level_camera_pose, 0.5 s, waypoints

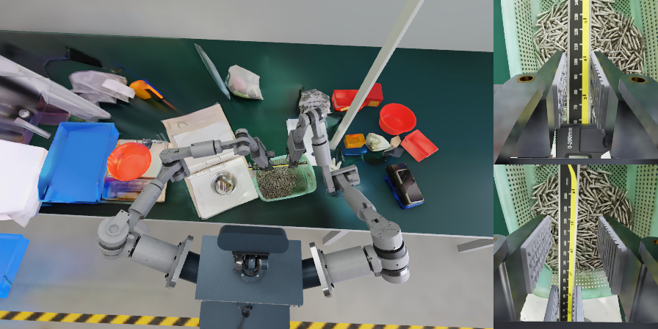R 212 1121 585, 0 100 0, 14 0 -99, 32. L 126 1152 582, 42 91 5, 11 0 -99, 16. Camera 1319, 1 89 45, 100 -1 0
R553780396500600500514500401032 L531788395542591505511500401016

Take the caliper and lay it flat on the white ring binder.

R580779404508599506556501417045 L503791411541591509521500402000
